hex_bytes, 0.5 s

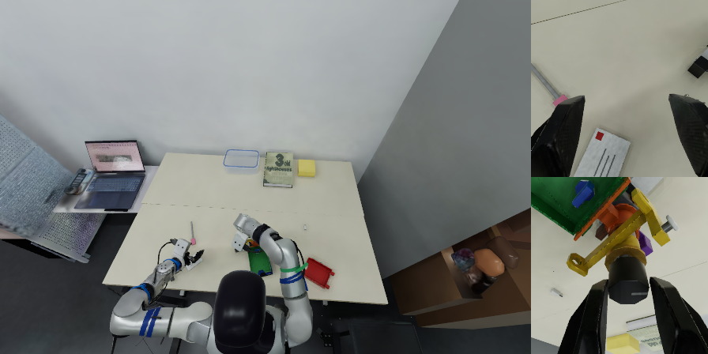R -68 868 387, 15 96 24, -83 -1 55, 27. L -311 906 336, 38 57 73, 89 0 -46, 59. Camera 1021, -2 79 62, 100 2 0

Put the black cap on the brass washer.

7F68077FE90F80FC43FFF800800800800800800439
